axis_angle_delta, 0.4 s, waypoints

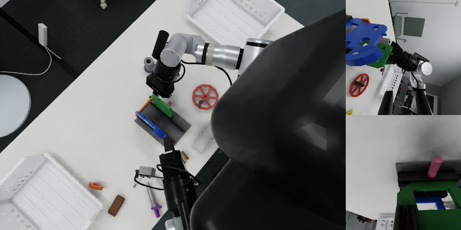R 393 -53 98, -1 50 -87, -100 -2 0, 7. L 202 67 289, 78 -56 -28, 30 -5 95, 33. Camera 170 86 932, 13 -14 -98, -75 -66 0

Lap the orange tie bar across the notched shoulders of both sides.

right position: 0.0 0.1 -0.7; rotation: 0.28 0.25 0.93 0.2; gripper: 0.0
left position: 0.0 0.0 0.0; rotation: 0.76 -0.39 -0.52 0.1
